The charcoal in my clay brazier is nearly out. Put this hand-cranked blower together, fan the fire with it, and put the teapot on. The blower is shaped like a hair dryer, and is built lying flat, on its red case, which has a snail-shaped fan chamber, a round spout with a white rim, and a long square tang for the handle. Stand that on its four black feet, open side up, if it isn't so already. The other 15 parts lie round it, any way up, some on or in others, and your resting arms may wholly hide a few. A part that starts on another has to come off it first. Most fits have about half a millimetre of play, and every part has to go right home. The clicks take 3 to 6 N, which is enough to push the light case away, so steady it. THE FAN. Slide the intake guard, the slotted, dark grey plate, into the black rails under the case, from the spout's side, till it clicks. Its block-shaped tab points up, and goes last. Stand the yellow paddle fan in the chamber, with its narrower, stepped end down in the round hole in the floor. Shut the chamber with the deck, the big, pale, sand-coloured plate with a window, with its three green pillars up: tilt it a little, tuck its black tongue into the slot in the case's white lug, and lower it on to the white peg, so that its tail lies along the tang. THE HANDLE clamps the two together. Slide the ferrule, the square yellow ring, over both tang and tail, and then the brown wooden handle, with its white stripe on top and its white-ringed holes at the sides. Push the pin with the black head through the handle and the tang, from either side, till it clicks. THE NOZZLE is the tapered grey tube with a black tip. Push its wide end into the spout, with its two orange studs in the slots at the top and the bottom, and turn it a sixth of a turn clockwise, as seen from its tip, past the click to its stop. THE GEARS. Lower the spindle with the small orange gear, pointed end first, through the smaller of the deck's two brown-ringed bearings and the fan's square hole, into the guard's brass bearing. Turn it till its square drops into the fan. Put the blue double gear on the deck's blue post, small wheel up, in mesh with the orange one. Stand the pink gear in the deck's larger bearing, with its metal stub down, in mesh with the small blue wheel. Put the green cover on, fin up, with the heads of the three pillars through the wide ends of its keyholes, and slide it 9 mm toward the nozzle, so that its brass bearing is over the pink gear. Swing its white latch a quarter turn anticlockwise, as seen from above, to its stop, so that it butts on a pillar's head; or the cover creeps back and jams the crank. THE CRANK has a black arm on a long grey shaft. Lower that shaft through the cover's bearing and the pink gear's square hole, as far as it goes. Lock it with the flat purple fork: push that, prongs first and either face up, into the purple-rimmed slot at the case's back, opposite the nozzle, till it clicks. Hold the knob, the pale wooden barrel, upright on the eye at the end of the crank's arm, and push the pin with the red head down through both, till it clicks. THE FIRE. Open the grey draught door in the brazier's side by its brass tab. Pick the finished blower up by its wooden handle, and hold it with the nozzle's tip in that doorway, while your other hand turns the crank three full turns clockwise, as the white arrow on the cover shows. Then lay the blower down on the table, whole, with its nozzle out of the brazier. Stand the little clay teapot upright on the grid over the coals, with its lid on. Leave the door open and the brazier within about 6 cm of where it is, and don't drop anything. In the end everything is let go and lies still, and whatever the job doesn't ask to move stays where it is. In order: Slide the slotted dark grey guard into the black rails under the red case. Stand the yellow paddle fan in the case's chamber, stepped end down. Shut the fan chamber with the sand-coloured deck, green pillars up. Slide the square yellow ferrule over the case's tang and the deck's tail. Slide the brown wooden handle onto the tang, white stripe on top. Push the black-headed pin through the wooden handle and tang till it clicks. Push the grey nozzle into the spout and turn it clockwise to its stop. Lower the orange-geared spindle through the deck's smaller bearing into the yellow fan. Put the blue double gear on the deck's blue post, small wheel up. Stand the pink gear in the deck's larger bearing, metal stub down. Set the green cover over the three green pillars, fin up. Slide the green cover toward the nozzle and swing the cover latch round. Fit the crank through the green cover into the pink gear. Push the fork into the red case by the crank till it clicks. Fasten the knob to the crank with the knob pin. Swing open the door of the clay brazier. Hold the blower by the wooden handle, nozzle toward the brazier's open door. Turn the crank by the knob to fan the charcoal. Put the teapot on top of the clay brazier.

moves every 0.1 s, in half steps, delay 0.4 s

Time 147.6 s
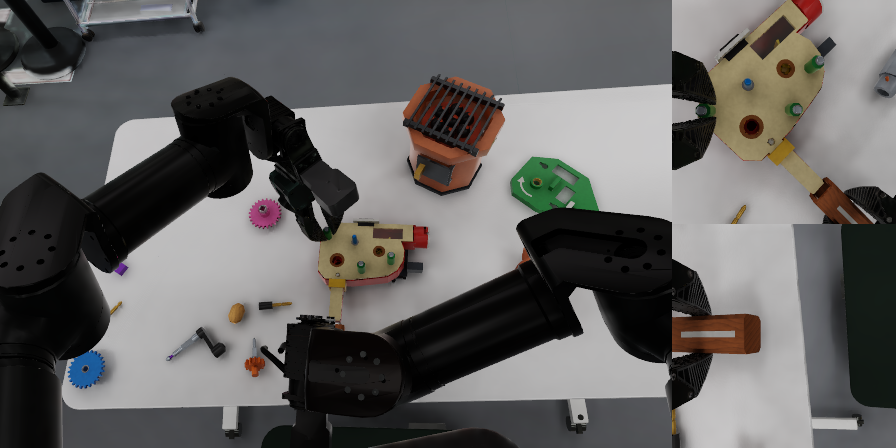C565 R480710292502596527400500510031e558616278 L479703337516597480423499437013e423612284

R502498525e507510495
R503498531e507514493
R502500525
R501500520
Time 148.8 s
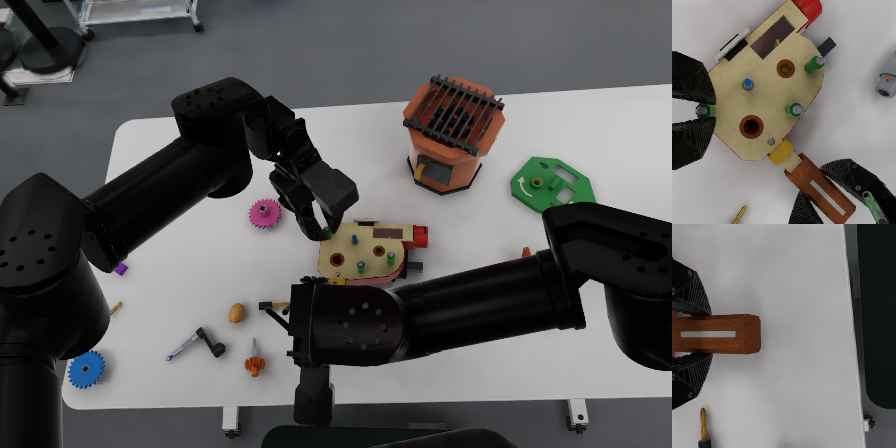C565 R481710303502596526400500510032e560618277 L479703337516597480423500437013e423612284

R502498514
R502498516
R500498512e501508496
R500498510e501510496
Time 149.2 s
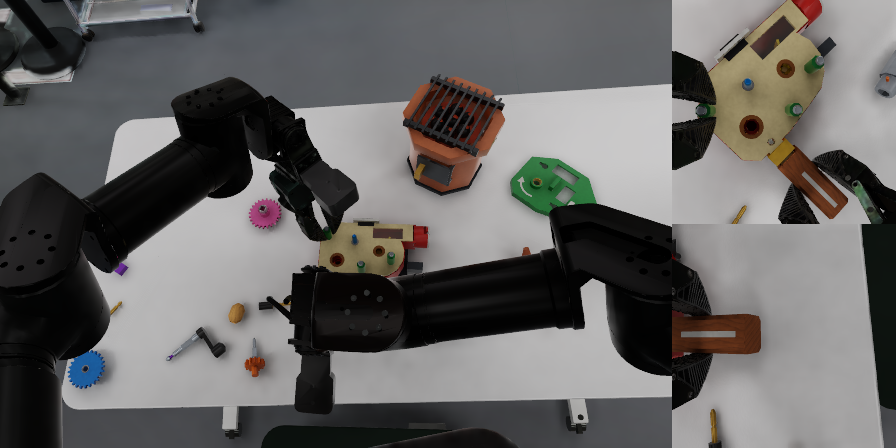C565 R481711306502597526401500510032e560619277 L479703337516597480423500437013e423612284

R500498510
R500498510
R500498510
R500498510
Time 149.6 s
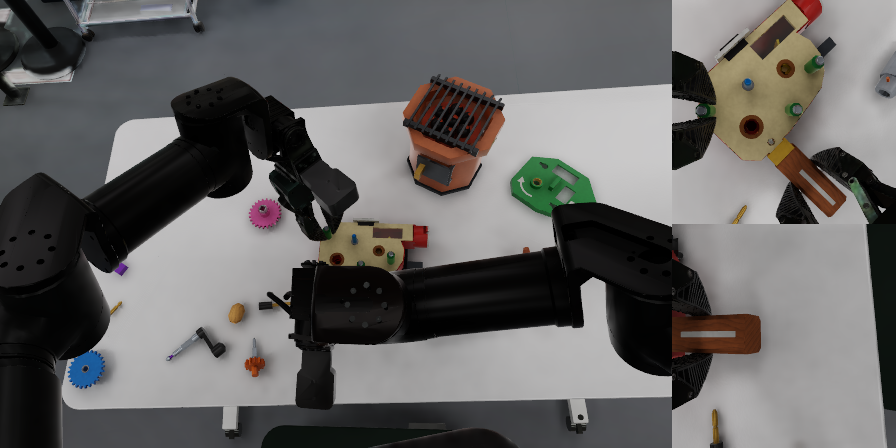C565 R481711307502597525400500510032e560619277 L479703337516597480423499437013e423612284

R500498510
R500498510
R500498502
R499500496
R501500496502502500514 L500500500500500500514
R500500498500500500513 L500500500500500500507
R500500500500500500512 L500500500500500500506
R500500500500500500506
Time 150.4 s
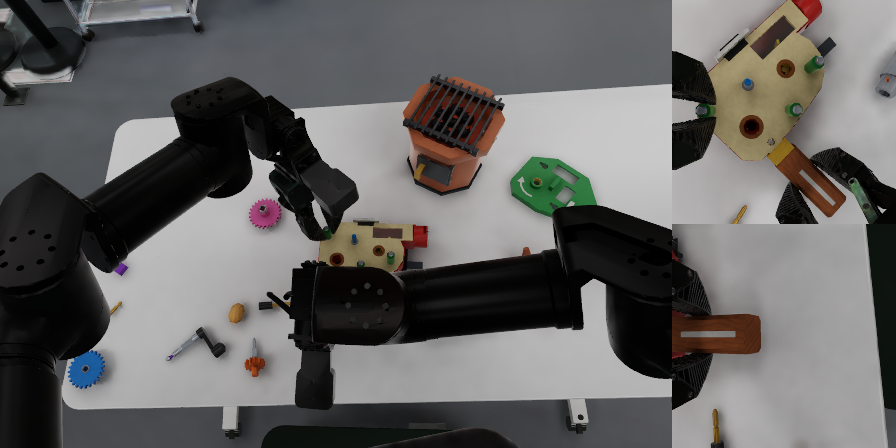C565 R481710307502597526401500511032e560620276 L479703337516597480423499437013e423612284

hold
hold
hold
hold
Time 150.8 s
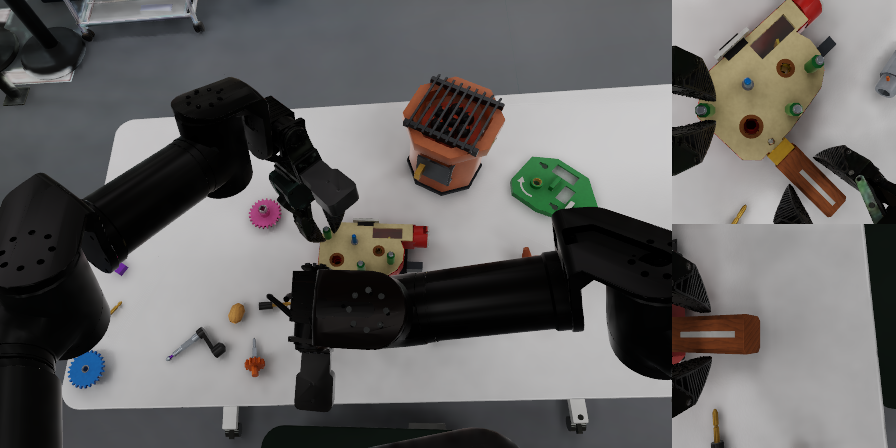C565 R481710306502597526401500511042e561620276 L479703337516597480423499437019e423612284

R499486496 L500486502
R499472494 L497472506
R498450490 L492450513
R498436488 L491434517
R495456493 L496454514
R496482499 L501480508
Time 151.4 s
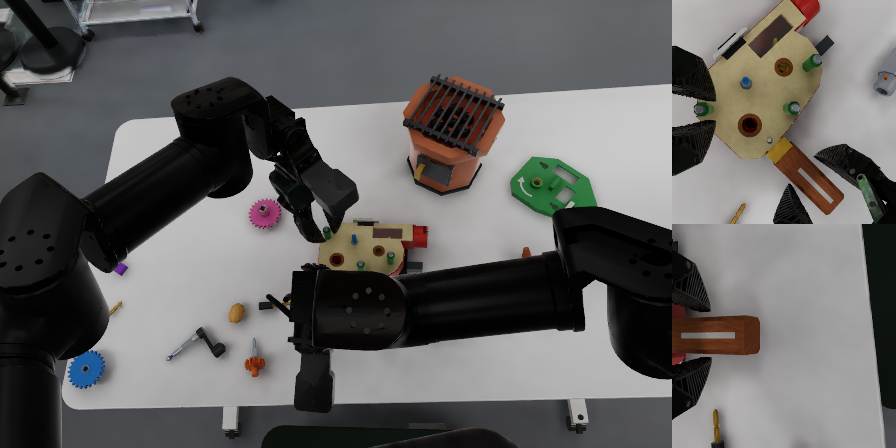C565 R481708305503597526401500511043e561619277 L479701336515597479422499437019e422611285

hold
Re501510496
Re501510496
hold
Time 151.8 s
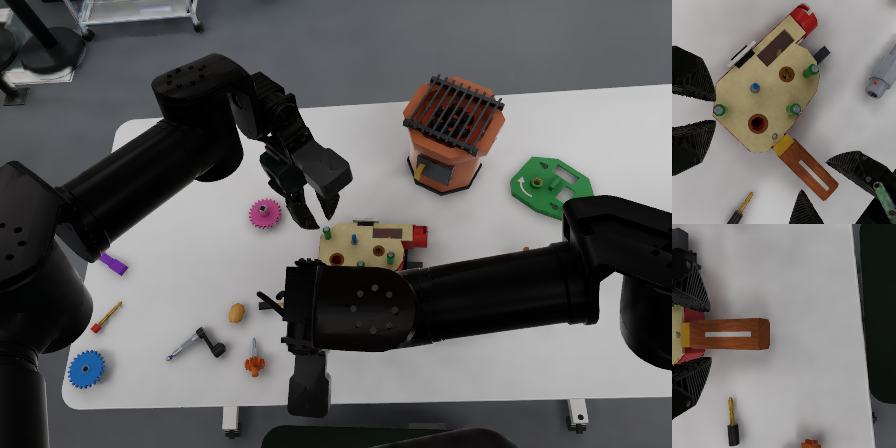C565 R481700304502596526401499511043e563617277 L478693338516597480422499437019e421608285

hold
hold
R500478498500502500500 L492476497500496500500
R503454494499506504500 L485452494500490500500
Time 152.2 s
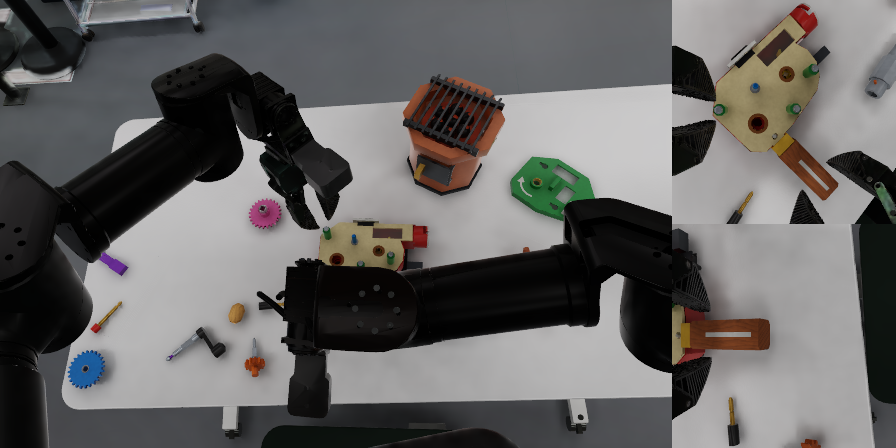C565 R481700304502597526401499511043e563618277 L478693338516597480423499437019e420607285

R507460495498518512500 L471464481502478502500
R518478499495528517500 L463490466503468505500
R527498496491530519500 L457512453501464504511
R527506496491530521500 L459516449501466504511
R527508496493530519500 L457518451501464506508
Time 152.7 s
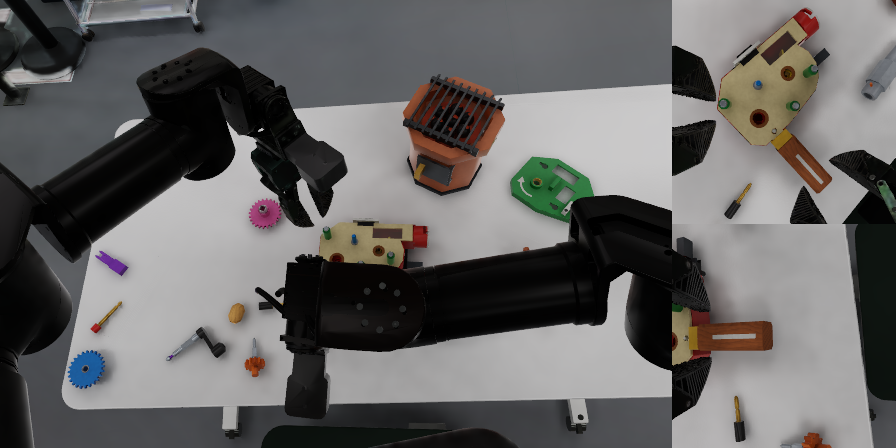C565 R482695303501597525401498515043e565617277 L475688337516597481427499432019e415605283

R527508496493530519500 L459518449501464506500
R525508496493530519500 L459520449501464504500
R527508496493532519500 L459520449499464504500
R525508496493530521500 L457518451499464504500
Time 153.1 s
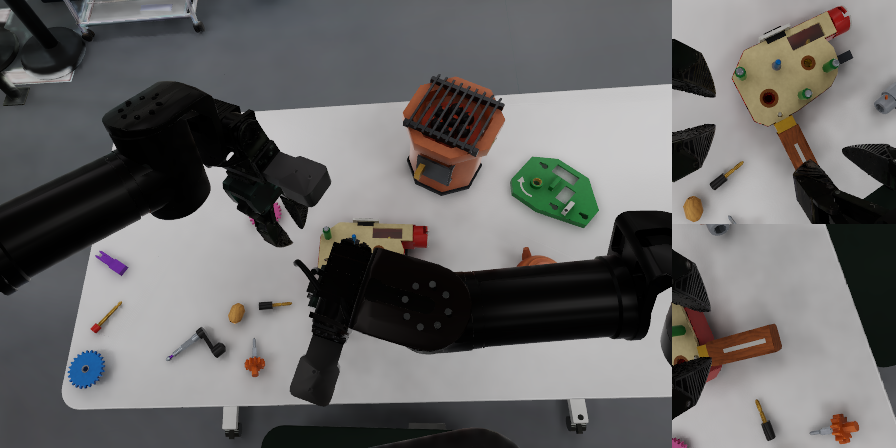C565 R488695304493598521409485539043e576621272 L465689329517598488451498413029e398603275

R527508496491530521500 L459516453501464504500
R517504497494518511500e523506481 L462518456501466504500
R505500497499506504500 L470516461501472504500
R496498499 L476514470502478502500
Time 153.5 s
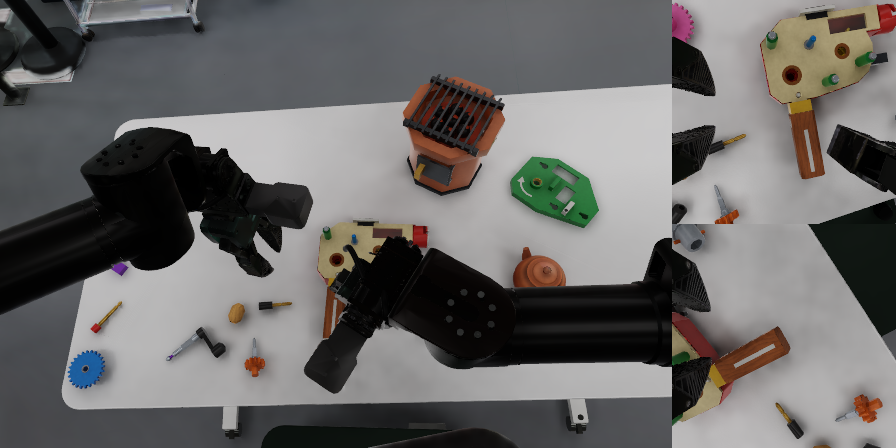C565 R493696304484597519422475558043e583626266 L456693320517598493477497403029e389604268

L487518482500486500500
L494522489500490500500
L497522493500492502500
L497518493
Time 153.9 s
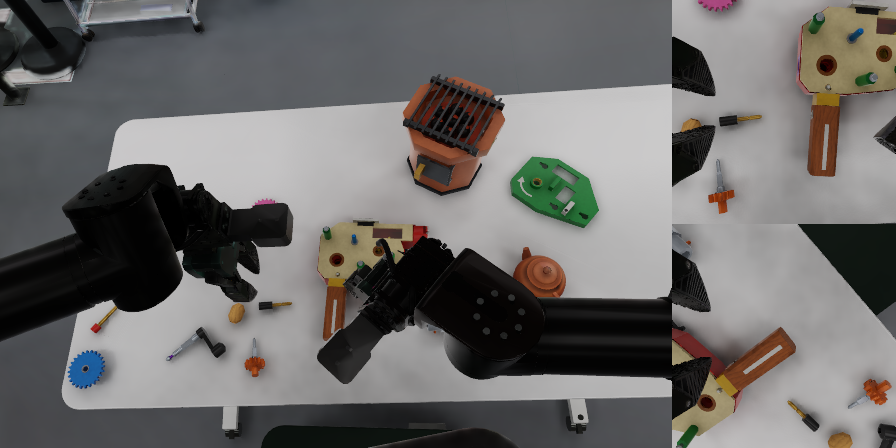C565 R495697303480596518429473565043e587627263 L449696313515599498499498400029e384605263

L499516496500496500500
L499516496500494500500
L497518495500494502500
L496516497
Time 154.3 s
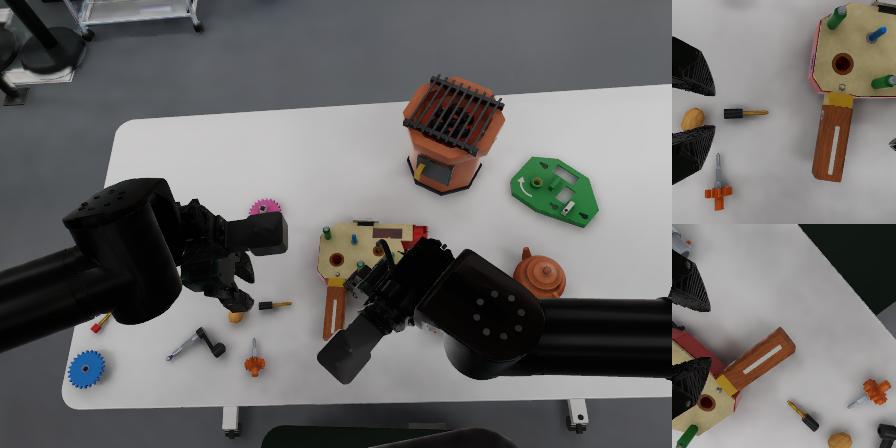C565 R495697303480596518429473565043e587627263 L448699311514599498504498400029e384607262

L500510498
L500504500
hold
hold
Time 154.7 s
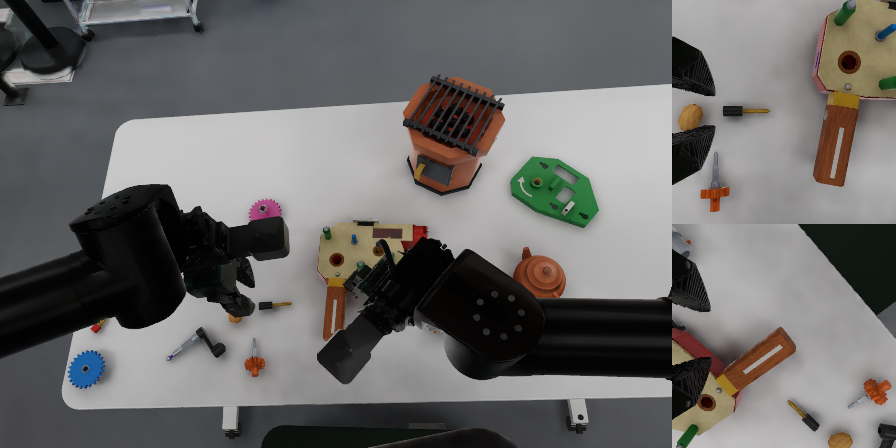C565 R495697303480596519429473565043e587627263 L447702310514599499507498400029e384609262

L504524501504498501500
L506542499508498501500
L505542491
L505534495
L504528503
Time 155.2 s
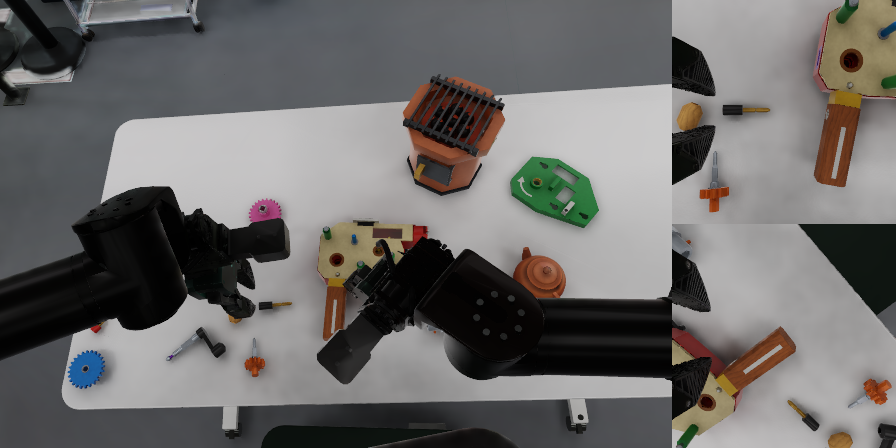C565 R495697303480596519429473565043e587627263 L447703311513599501508500400029e384610262

L502524502
L502520500
L502518500
L500514500
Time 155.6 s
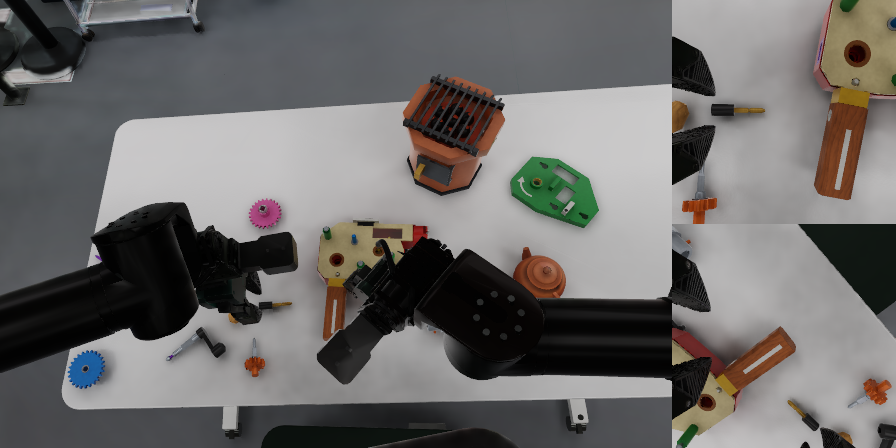C565 R495697303480596519429473565043e587627263 L449711310513599502509501400029e385613262

L498514500
L500516500
L502518500
L500512500
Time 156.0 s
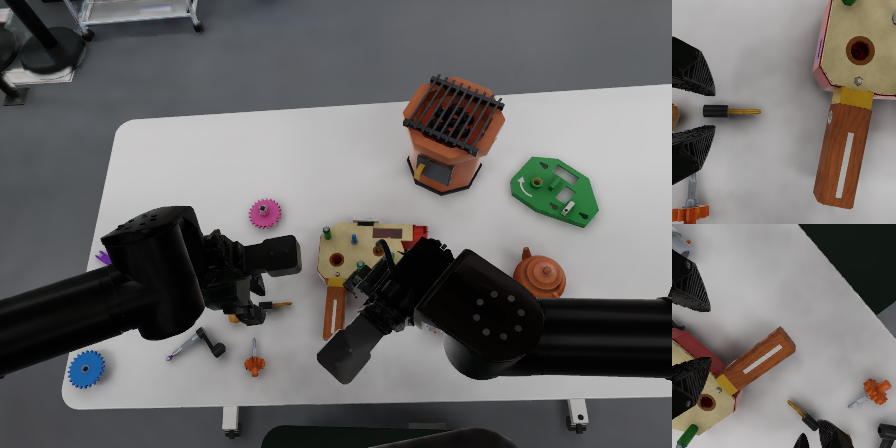C565 R495697303480596519429473565043e587627263 L449713310513599502509501400029e386615262

L498506500
L498502500502500500470
L498502500502500500470
L498502498500500500478
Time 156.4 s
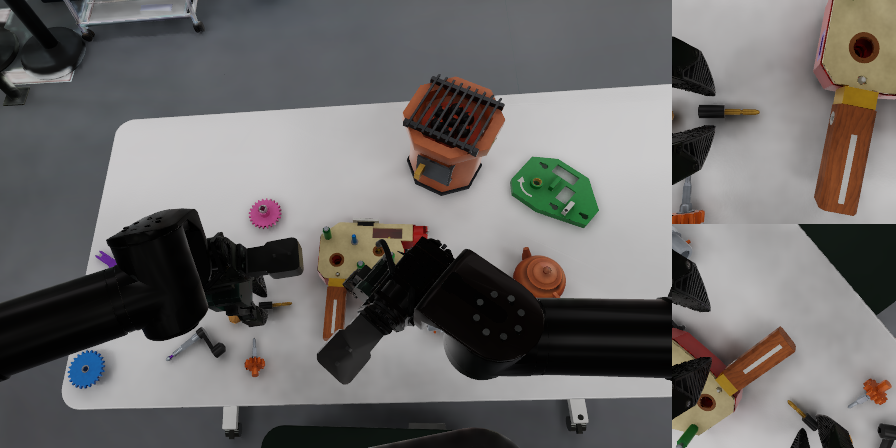C565 R495697303480596519429473565043e587627263 L449716310513599502509501400029e387616262

L498500500500500500488
L500500500500500500488
L500500500500500500488
hold
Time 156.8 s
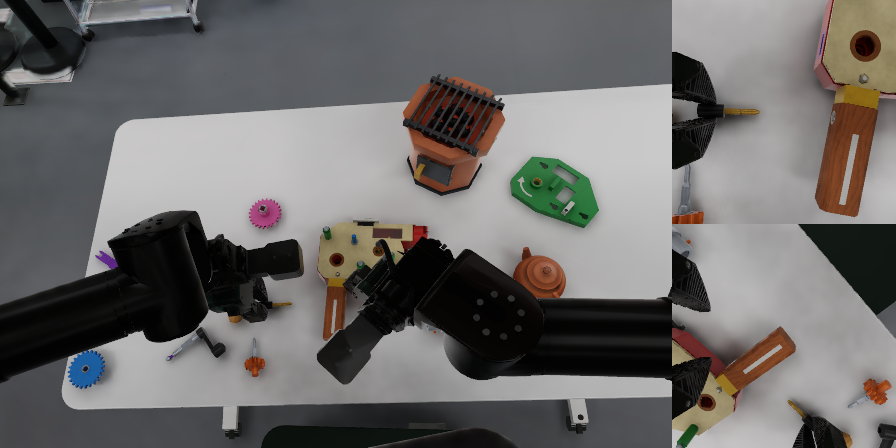C565 R495697303480596519429473565043e587627263 L449716310513599503509501400012e387616262

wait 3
R502500502493510507467 L508474501501504496490
R503500505486522514467 L514446502499510494490
R508498511483526518473 L540444516500518486490
R508498511485524518488 L561462526501524482490
R509498509490518511500 L544482517500518488490
R507500507490518513500 L533506509501510494490
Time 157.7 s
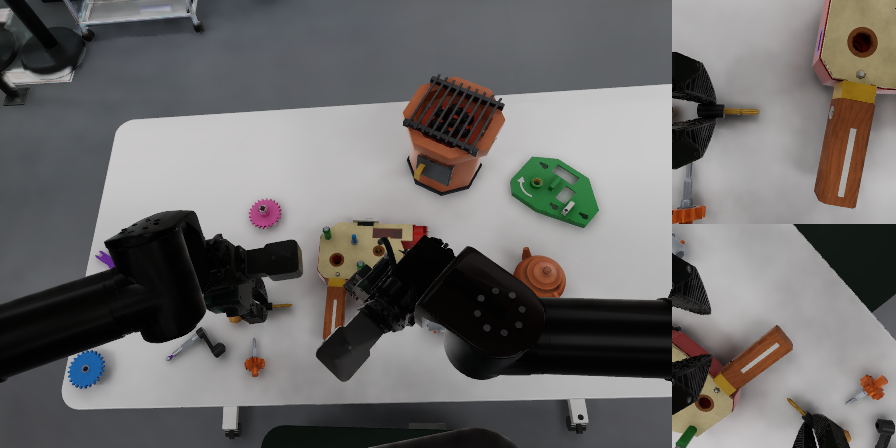C565 R495697303477596515435473571022e588628262 L450712309515599501506500400012e386615262

R505498507487522516500 L534522503501508494490
R509500507490516511500 L527522498499506496490
R507498509490516511500 L508510499
R507498509485522516500
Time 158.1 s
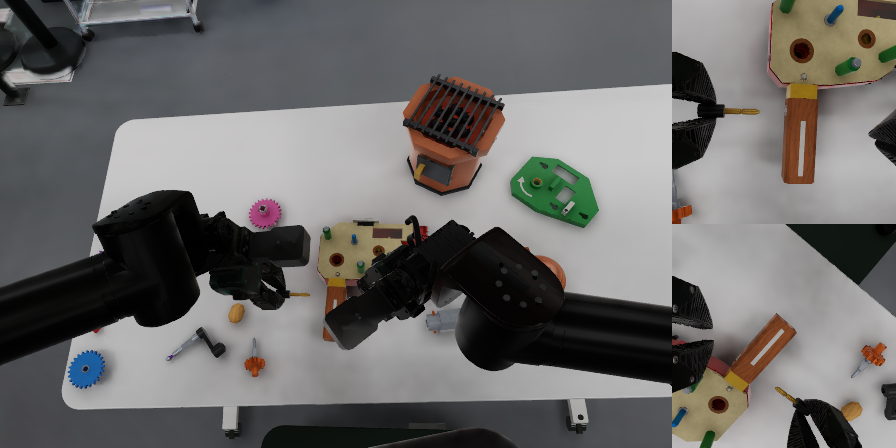C565 R496697305470595511446473580011e590631259 L459707312524597499494500400012e387613263

R510498512483528518500
R510500512483528518500
R508500511483528518500
R510500512483528518500
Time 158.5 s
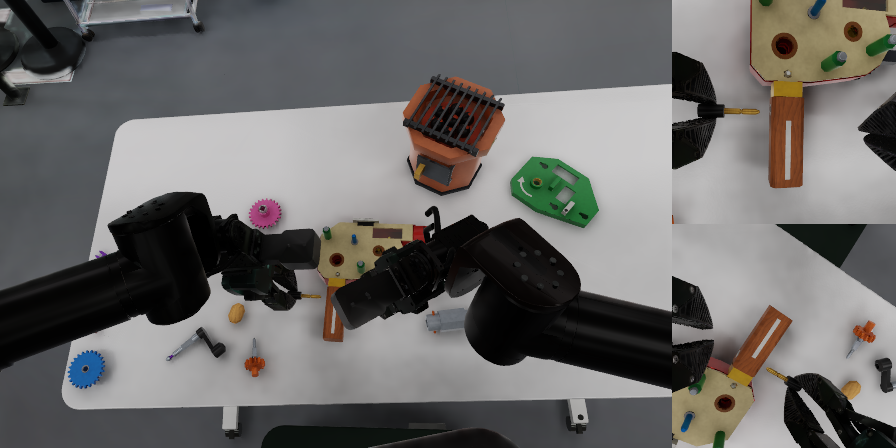C565 R496696306460592507462477589010e591634255 L463710312526596497490500400012e389615264

R506500511483526518500
R504502511483526520500
R501506508485528520500
R497508504485528518500
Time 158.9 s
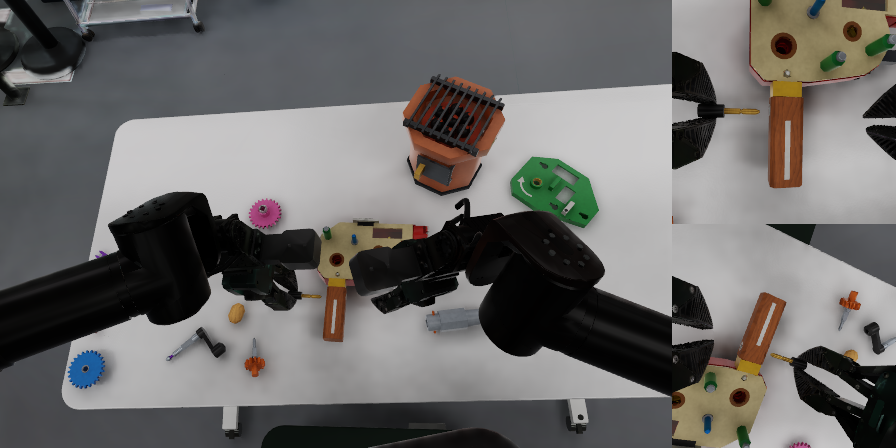C565 R497696307450587505482485597010e592638250 L463710312526596497490500400012e389615265

R492510501488518512500
R490510502493510507500
R490510502495506505500
R492510501495504505500
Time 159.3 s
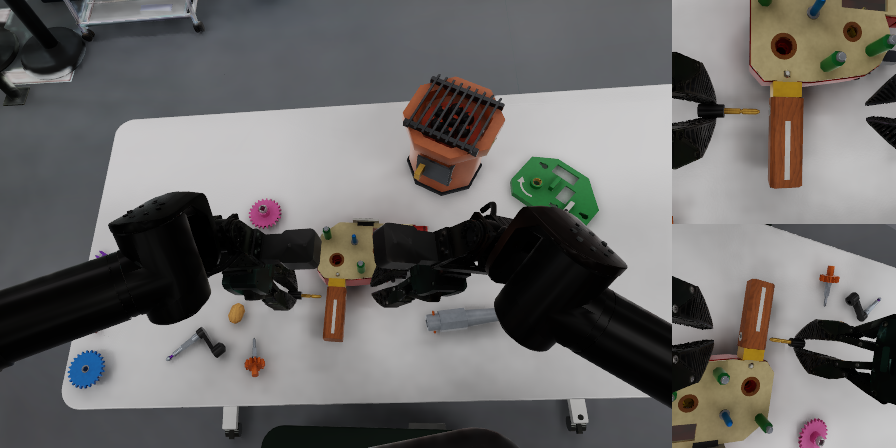C565 R497697309440580506503495600010e592642246 L463710312526596497490500400012e389615265

R492510501497504504500
R491508503497504504500
R494504499
hold
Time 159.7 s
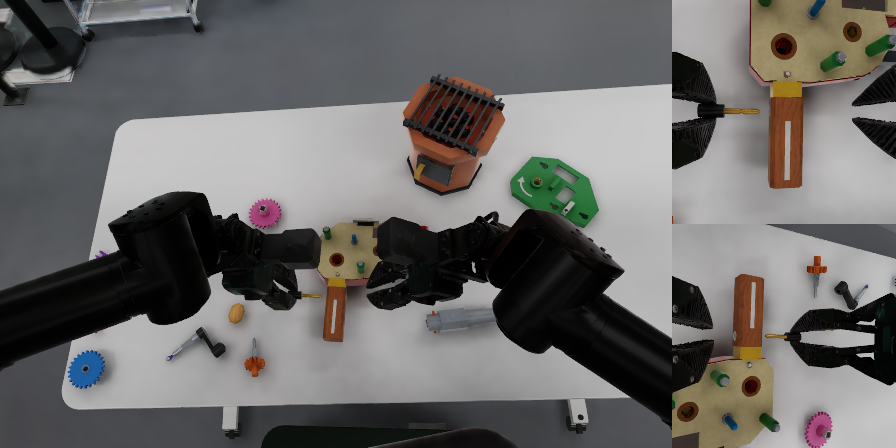C565 R495700309437578505508499600010e590645243 L463710312526596497490500400012e389615265

hold
hold
hold
hold
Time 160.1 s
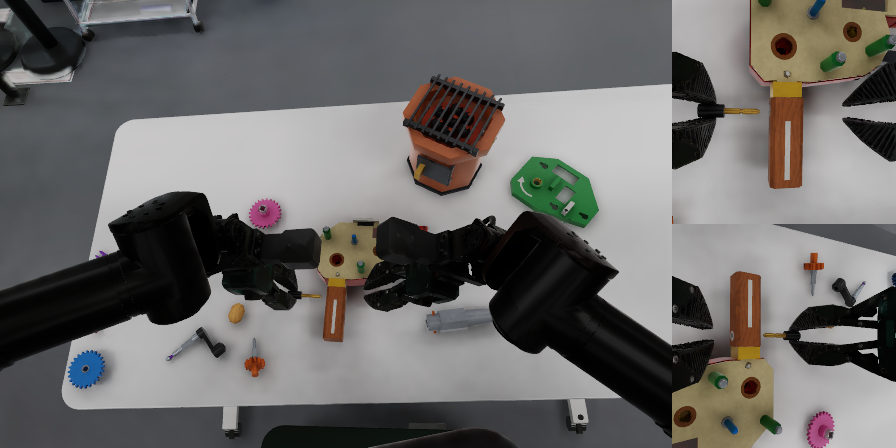C565 R494701309437577506509501600010e588646243 L463710312526596497490500400012e389615265

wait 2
R488512502
R477522503
R478522499
R484520500
R488518500
R488518500
R488516500
